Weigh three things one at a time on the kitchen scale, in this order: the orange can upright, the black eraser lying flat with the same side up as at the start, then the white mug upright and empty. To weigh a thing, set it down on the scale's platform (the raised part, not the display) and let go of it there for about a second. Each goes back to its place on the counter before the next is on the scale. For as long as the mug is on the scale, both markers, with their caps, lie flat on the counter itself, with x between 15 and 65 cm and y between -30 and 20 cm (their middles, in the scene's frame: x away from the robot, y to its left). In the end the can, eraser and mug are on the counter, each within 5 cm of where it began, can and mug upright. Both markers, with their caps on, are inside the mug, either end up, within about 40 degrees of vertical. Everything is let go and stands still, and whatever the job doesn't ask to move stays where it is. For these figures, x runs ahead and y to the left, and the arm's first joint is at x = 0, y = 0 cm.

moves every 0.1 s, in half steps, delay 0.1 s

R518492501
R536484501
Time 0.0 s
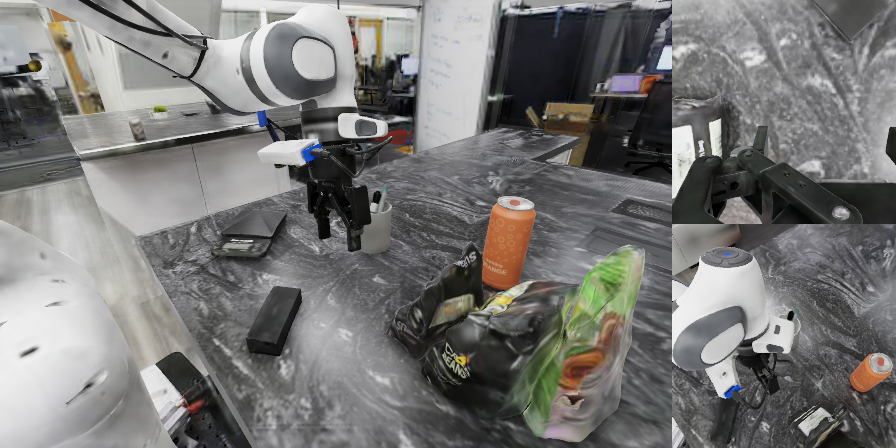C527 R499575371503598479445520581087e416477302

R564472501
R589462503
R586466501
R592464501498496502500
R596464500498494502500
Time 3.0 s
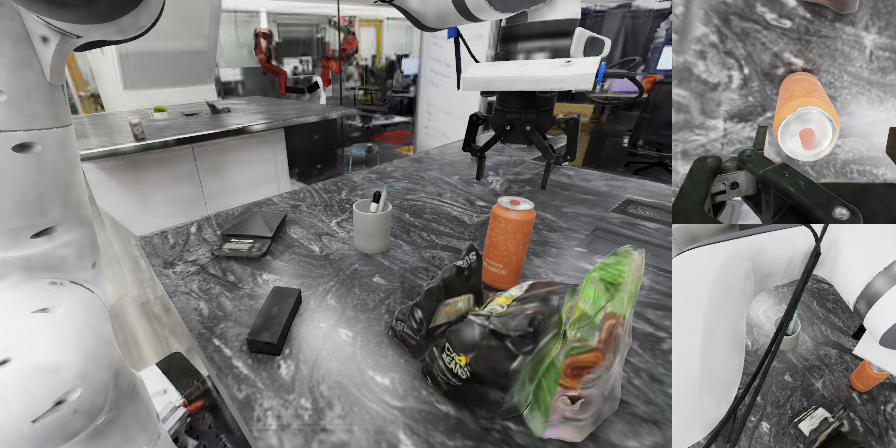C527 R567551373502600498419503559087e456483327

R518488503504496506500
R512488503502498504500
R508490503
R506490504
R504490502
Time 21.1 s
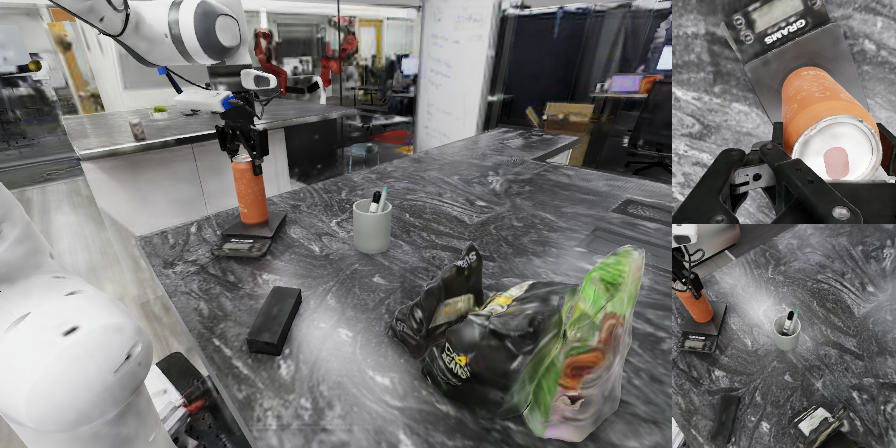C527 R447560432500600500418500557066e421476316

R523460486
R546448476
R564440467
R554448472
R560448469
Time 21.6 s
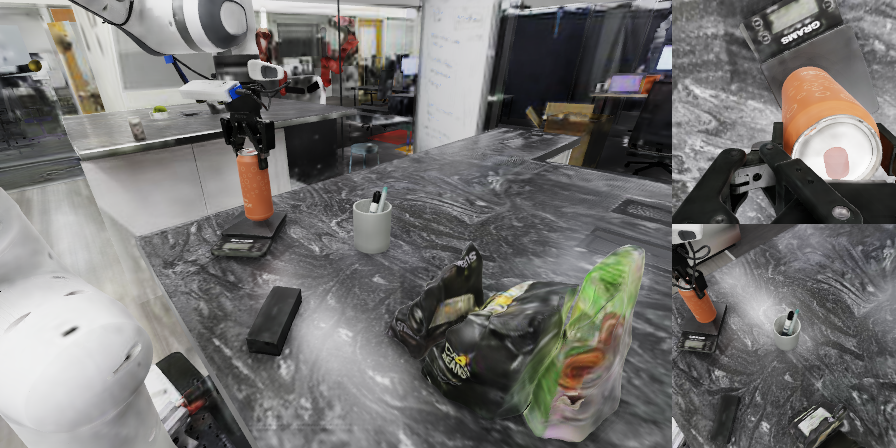C527 R454554428499600500418499557066e421476314

R563450465
R573450460
R583448457
R589448455
R591450455
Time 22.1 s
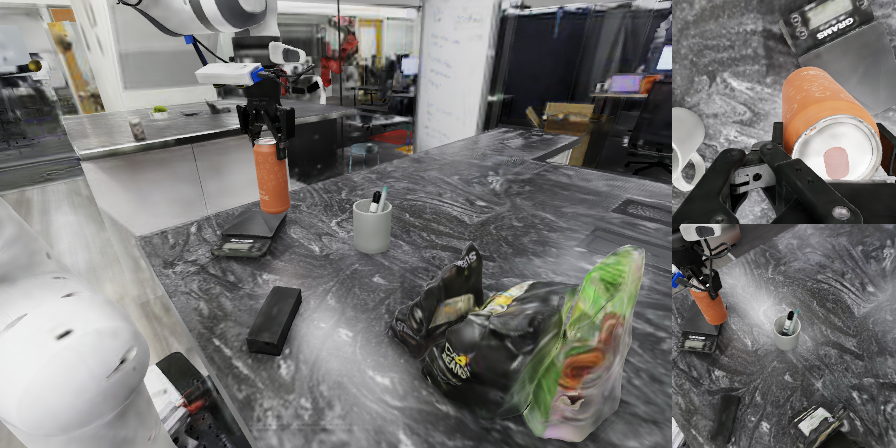C527 R466547422498600500418498557066e421476311

R566460467
R566464467
R569464464
R583462457
R567466465
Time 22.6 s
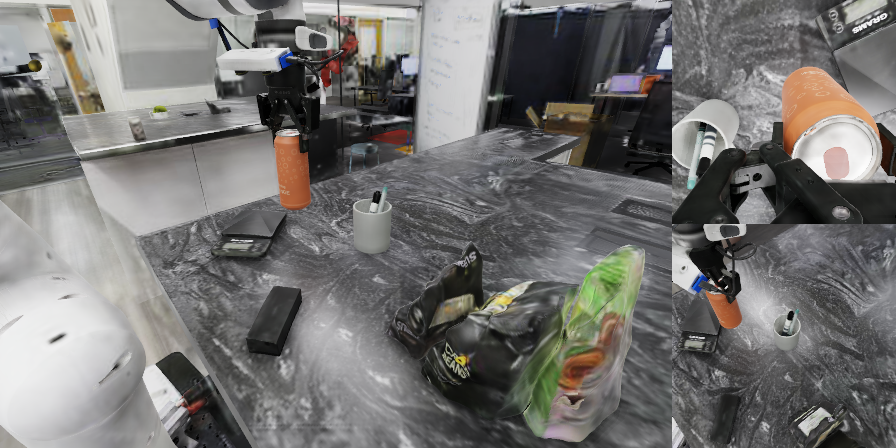C527 R477543416498600501418498557066e421476310

R571468464
R575470464
R585468459
R570474468
R574476470
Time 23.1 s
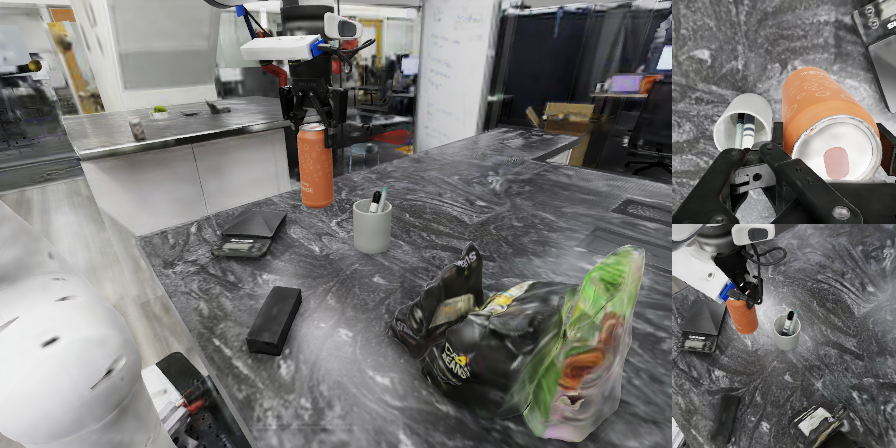C527 R491539408498600501418498558066e423476310

R580478470
R591480465
R576482474
R580484472
R582486471
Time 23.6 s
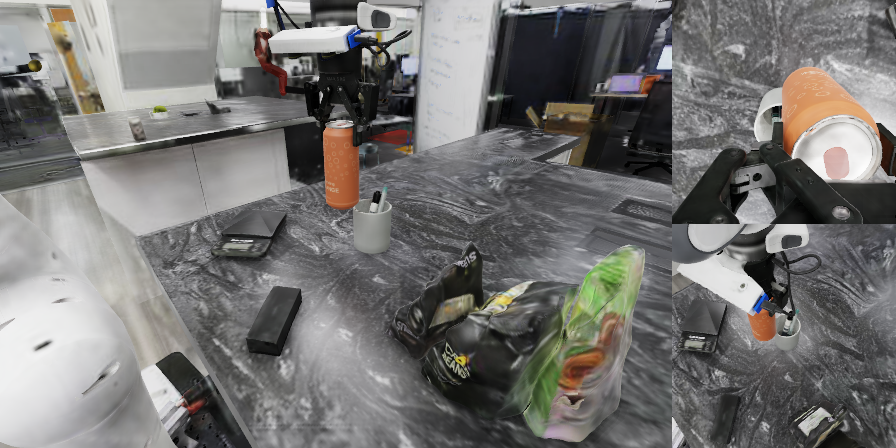C527 R503538402499600502418498558066e426476311

R594486466
R576486474
R580490472
R584492471
R594494466
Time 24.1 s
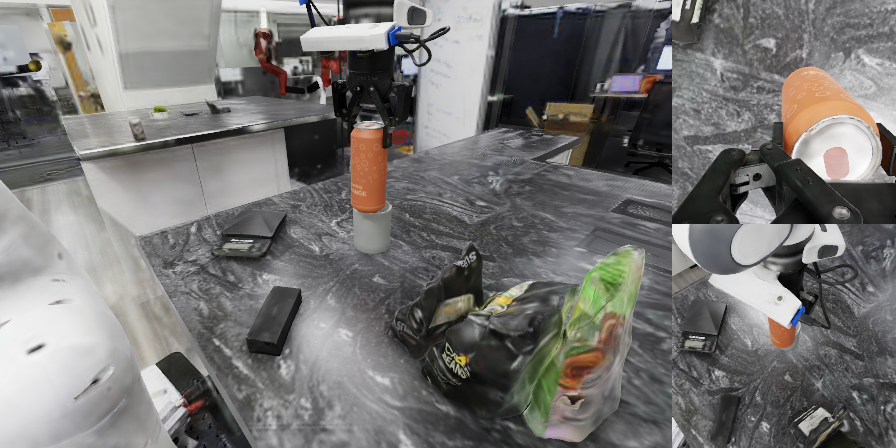C527 R515538397499600502418498558066e429476313

R576492474
R580498474
R586500473
R596504468
R580500478
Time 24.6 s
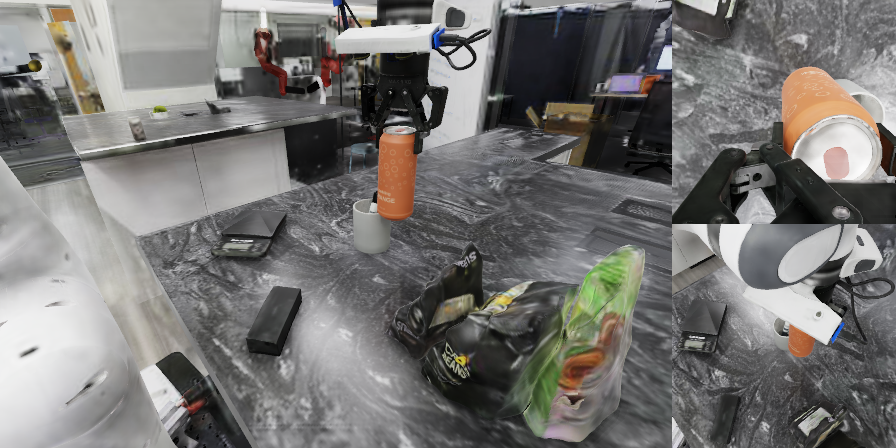C527 R527539391498600501418498557066e434476316

R586506477
R591510479
R600514476
R585508483
R589514483500500494490
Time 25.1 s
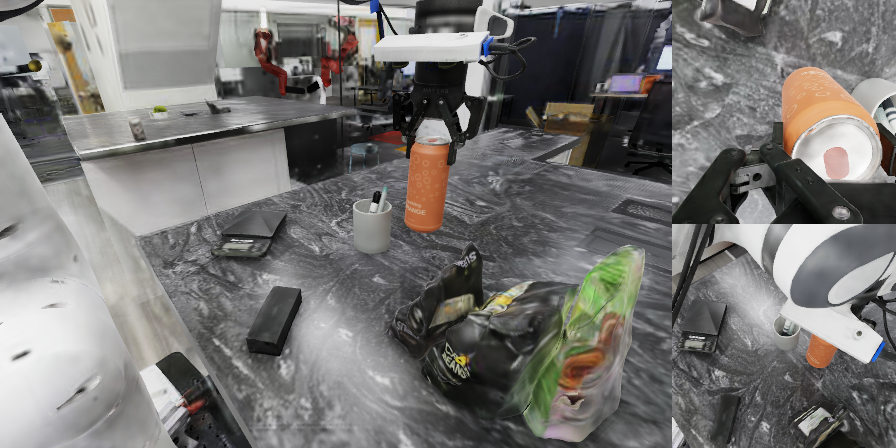C527 R541543384497600500418498558066e441478320

R593520485502500494490
R601526482502500494490
R583518487
R583526489
R586530491
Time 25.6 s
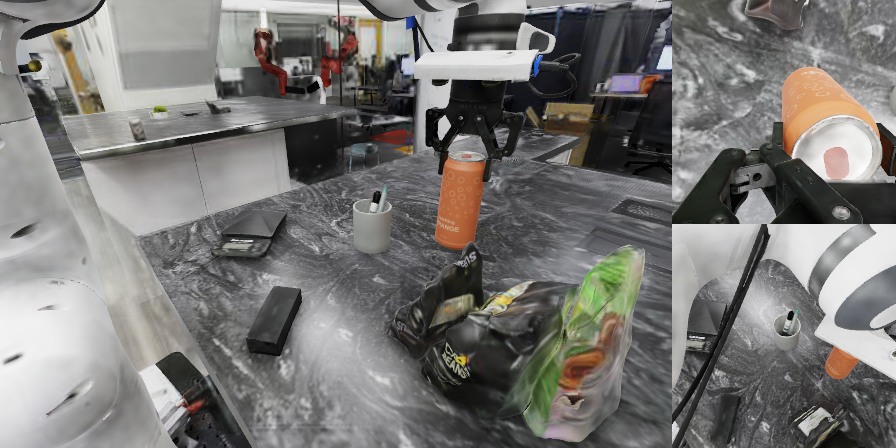C527 R553549379498600498418499558066e448480324

R594536491
R596544490
R590546493506500496490
R578542498506500496490
R559524505506500496490
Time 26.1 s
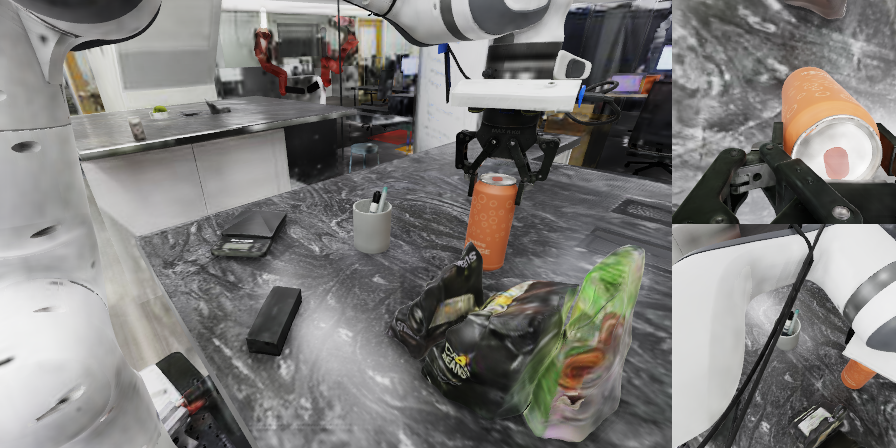C527 R564558375498600498418500557066e455482327

R547518508506502496490
R541514511506502496490
R539516509506500496490
R535510509506500498490
R531510510506500498490
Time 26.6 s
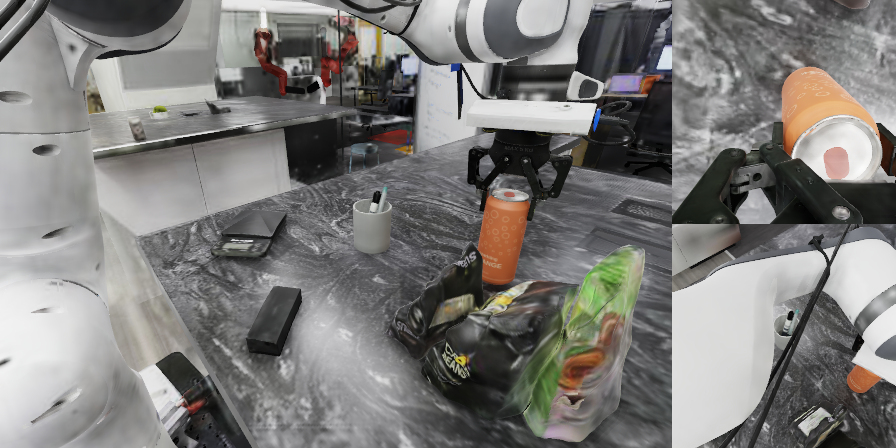C527 R568564374498600497418500557066e459485329

R527510512506502496490
R525510512506502496490
R523512512506502496490
R519514511506502496490
R519512511506502496490
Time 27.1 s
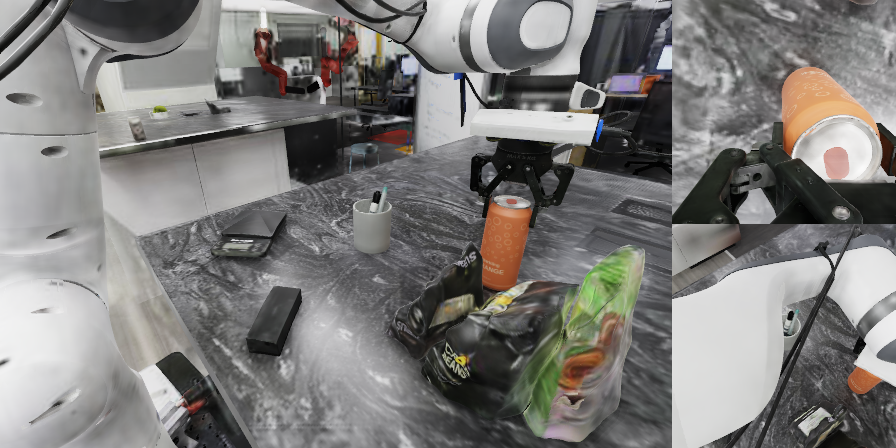C527 R570566374498600497418500557066e461485330

R517508509506502496490
R515508509506502496490
R515508509506502498490
R513508509506502498490
R513508509506502498490
R513508509506502498490
R513508509506502498490
R513508509506502498490
R513506507
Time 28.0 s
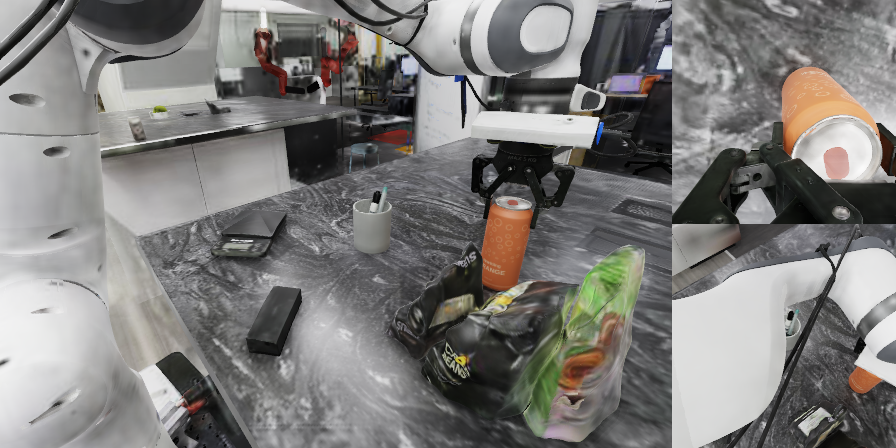C527 R570567374499600498418500557066e461486330

R508506503
R504506502
R502506502
R502506502
R502506502
R500504502
R500500500
R498500500500498500521
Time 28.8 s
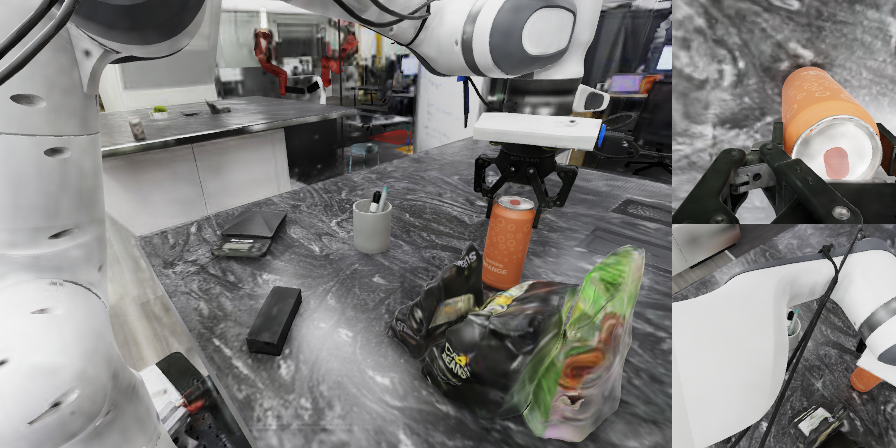C527 R572567375499600500419500558066e461486330

R498500500500498500521
R498500500500498500521
R498498500500500500514
R498496500500500500506
R496494500
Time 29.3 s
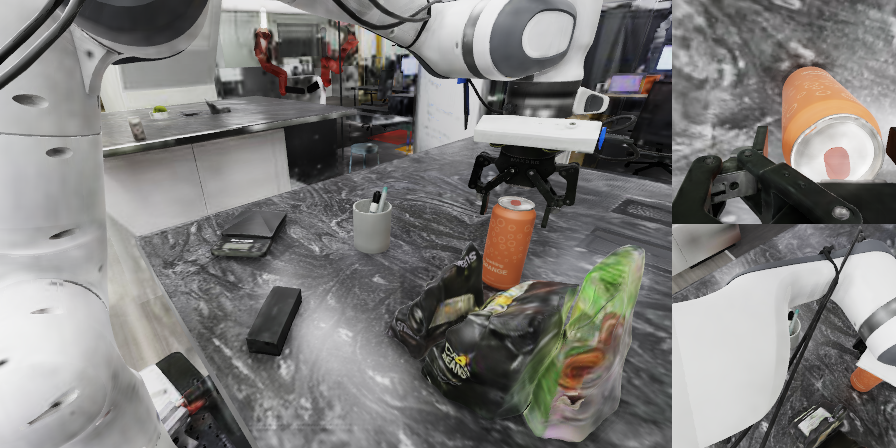C527 R572568375499600500418500558087e462486330

R496494500
R496492500
R496492500
R496492500
R496492500
R496492500
R496474500
R498456500
R498436498
R496424496
R485430493
R479442492
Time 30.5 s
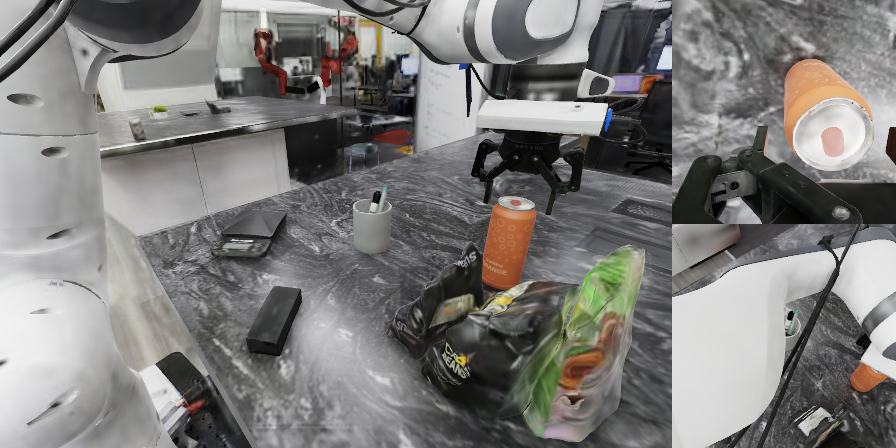C527 R573561375501600501418501558087e461485329

R459456485498500504483
R440466479496500504483
R417474470496500504486
R395480462
R399486462494502502500
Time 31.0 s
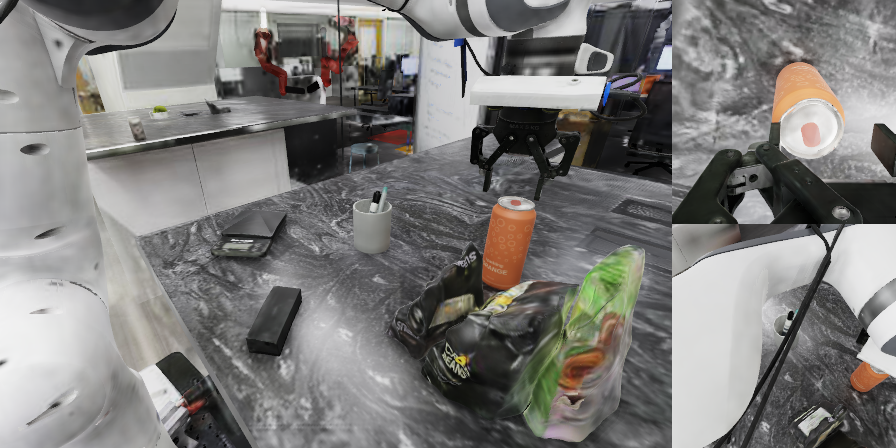C527 R566554374500600503418499557070e455482326

R392492458494500502500
R390496459492500501500
R401502462492500501500
R399506462490496499500
R397510460490492499500
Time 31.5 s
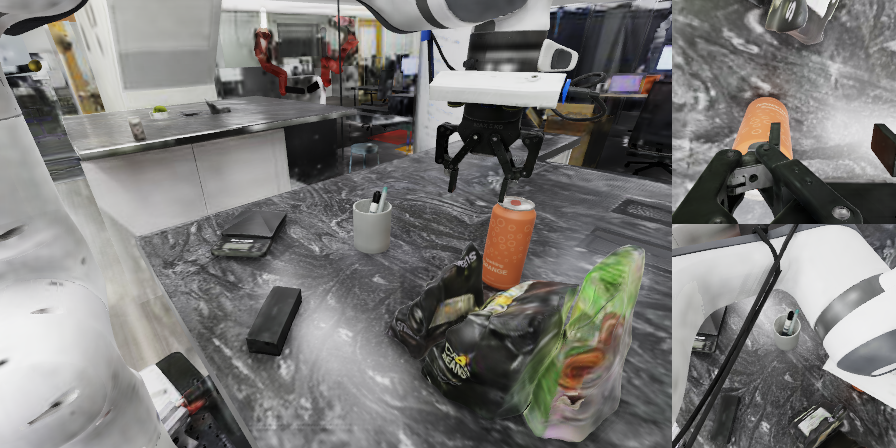C527 R551553370498600502416497555070e444478319

R407510463490492499500
R405514463490488499500
R403516462490484497500
R411516463490484497500
R409518463490480497500
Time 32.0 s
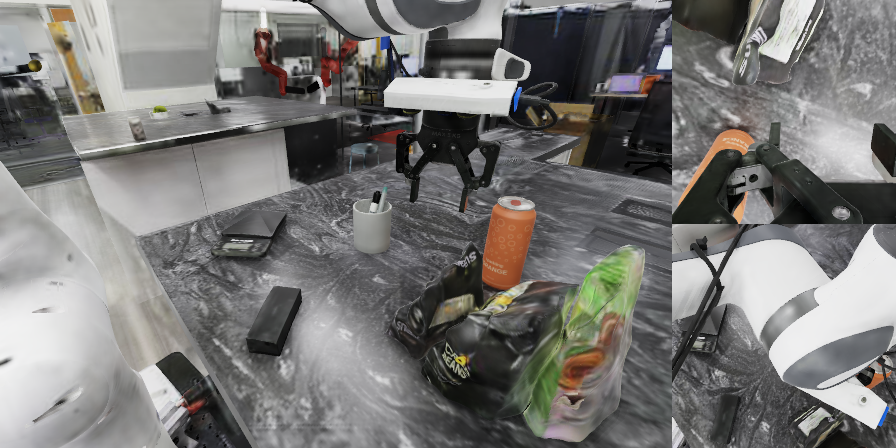C527 R536555366495600498413497549070e433476312

R407520461488478499500
R415520465490478499500
R413522463488478499500
R409524461488476499500
R417522462488478499500
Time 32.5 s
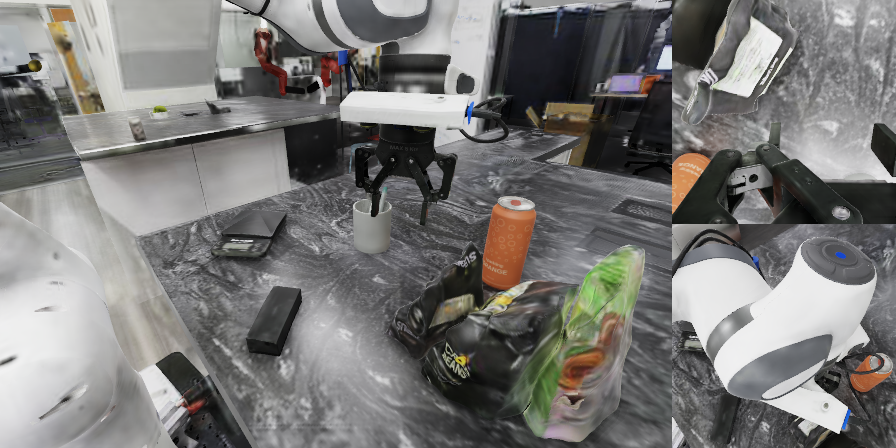C527 R519559362494600493407497537070e421476305

R411524461488478499500
R408524459488478497500
R417522460488480497500
R413524461490480497500
R408526459490480499500
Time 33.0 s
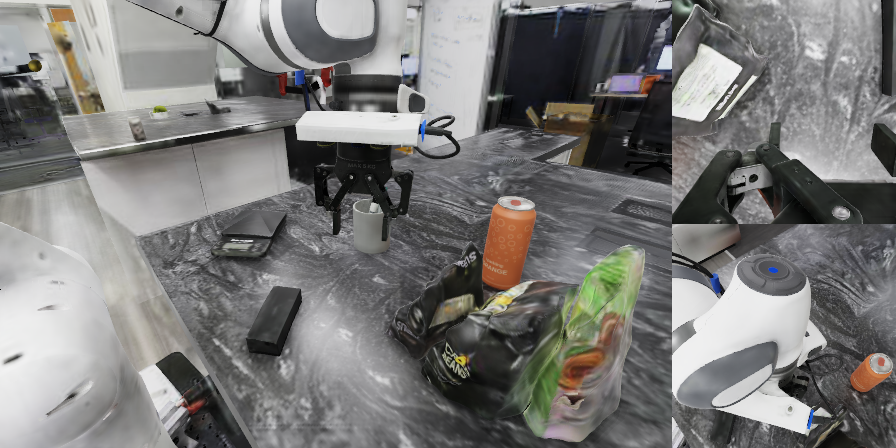C527 R506564360495599489404498527070e413478298

R419526460490482499500
R415528461490486499500
R412530459492488497500
R419528460492490497500
R421526462494494496500
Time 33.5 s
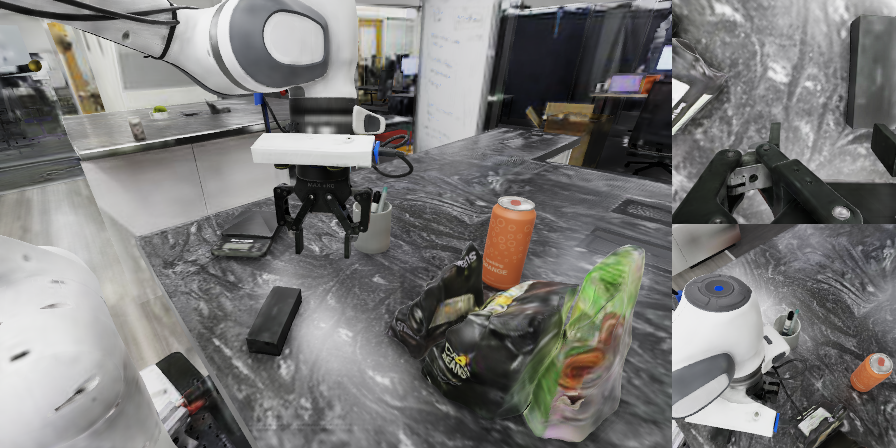C527 R490570356496599485402498518070e403482290

R429524466494498496500
R435522471
R442518475
R454512480
R459510483
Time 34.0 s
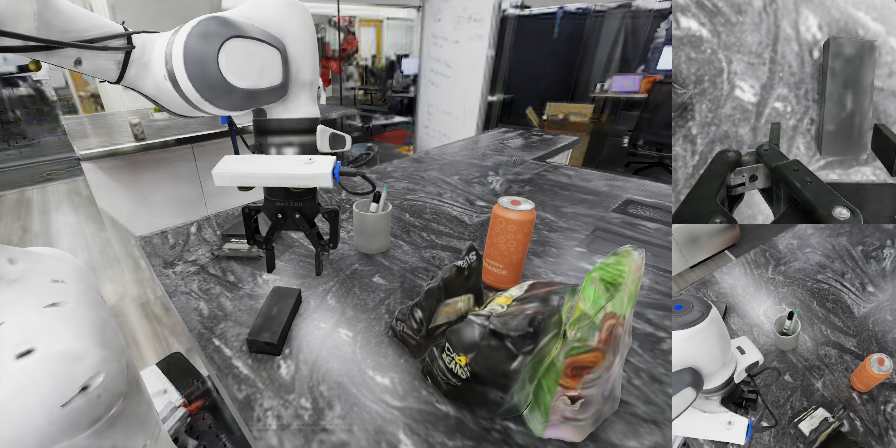C527 R481575353498599484401500515070e396487284

R463508485
R463508487
R463506489
R463506491
R463506491
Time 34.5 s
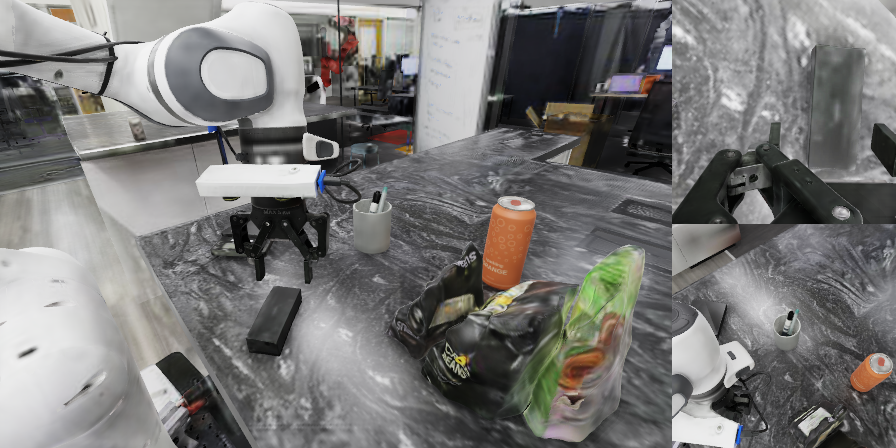C527 R478577351498599484401501515070e393489281

R467504491
R473502490
R477500492
R479498494
R481496493
